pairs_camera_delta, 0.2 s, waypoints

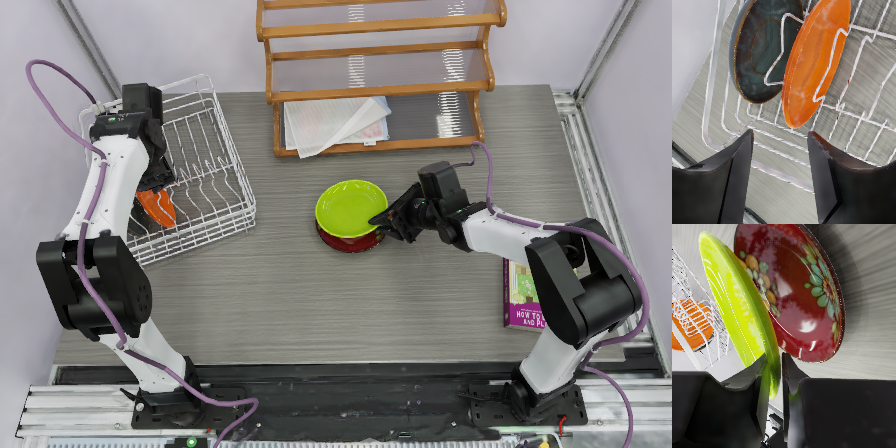R 85 -5 1014, -53 -9 85, 53 75 41, 7. L -371 -66 949, -47 15 87, 77 -41 49, 42. Camera 958, -4 -49 -87

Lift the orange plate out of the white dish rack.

R: position x=+0 y=+2 z=+1 rotation rx=-0.5 ry=-0.2 rz=-0.2 grip=-7 | L: position x=-2 y=+2 z=+2 rotation rx=-0.5 ry=-0.5 rz=-0.2 grip=-1
